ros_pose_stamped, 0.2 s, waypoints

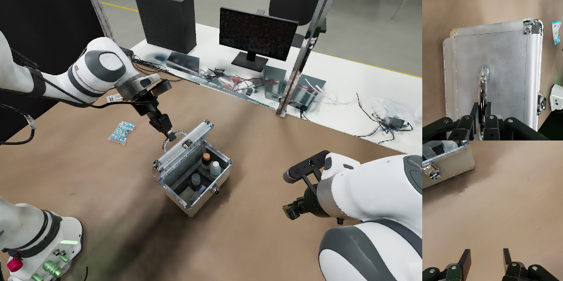R 400 -138 233, 15 19 -97, 80 -60 1, 46. L 438 306 241, -13 -67 -73, -17 -71 69, 12. Camera 134 -9 792, 52 27 -81, 46 -89 0
right_pose: {position: {x: 0.3997, y: -0.1378, z: 0.2331}, orientation: {x: -0.887, y: -0.446, z: -0.110, w: 0.052}}
right_gripper: {position: 0.0461}
left_pose: {position: {x: 0.4378, y: 0.3064, z: 0.2413}, orientation: {x: 0.923, y: -0.105, z: -0.030, w: 0.369}}
left_gripper: {position: 0.0119}

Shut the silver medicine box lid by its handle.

right_pose: {position: {x: 0.3996, y: -0.1381, z: 0.2332}, orientation: {x: -0.887, y: -0.446, z: -0.109, w: 0.052}}
left_pose: {position: {x: 0.4267, y: 0.2757, z: 0.2487}, orientation: {x: 0.958, y: -0.102, z: -0.030, w: 0.266}}
left_gripper: {position: 0.0000}
